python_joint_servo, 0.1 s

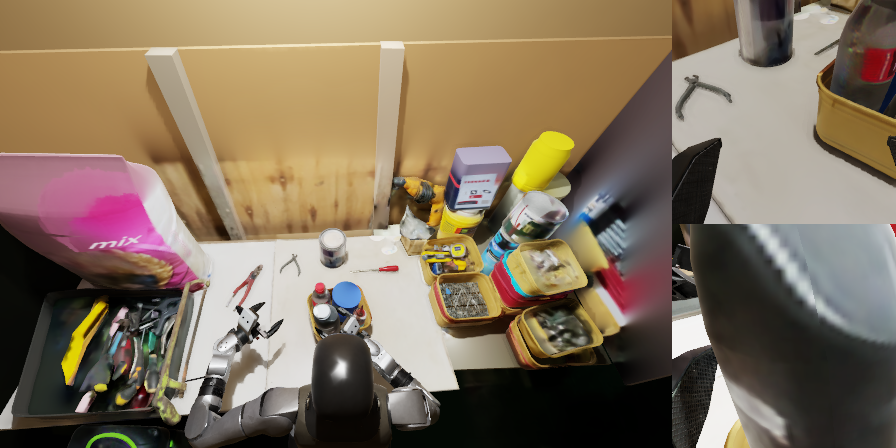R joints -14 -26 38 -18 25 1 9, 259 49 146, 57 82 5, 82 -57 -1, 81. L joints 17 69 12 -9 -59 0 -39, 276 220 151, 74 -62 -27, -64 -77 2, 82. Camera -86 24 1065, 62 0 -78, 1 -100 1
right.servo_j([-0.249, -0.455, 0.660, -0.322, 0.435, 0.022, 0.162])
right.gripper.move(0.081)
left.servo_j([0.301, 1.201, 0.213, -0.154, -1.032, -0.004, -0.686])
left.gripper.move(0.082)

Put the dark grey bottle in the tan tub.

right.servo_j([-0.253, -0.451, 0.647, -0.330, 0.435, -0.012, 0.160])
right.gripper.move(0.082)
